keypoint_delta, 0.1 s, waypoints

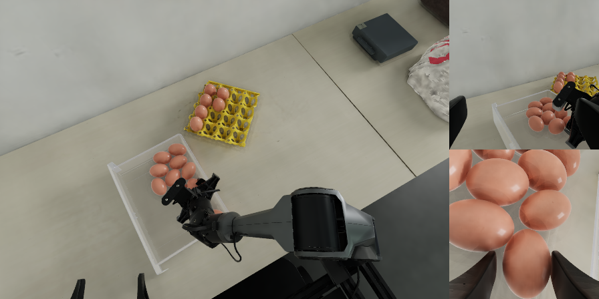R -98 723 176, -23 78 59, 65 -33 69, 48. L -216 508 -57, -8 1 100, 99 11 8, 99. Camera 755, -1 92 39, 100 1 0

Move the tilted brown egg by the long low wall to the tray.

R499500500505499503499501497 L500500500500499500500500500
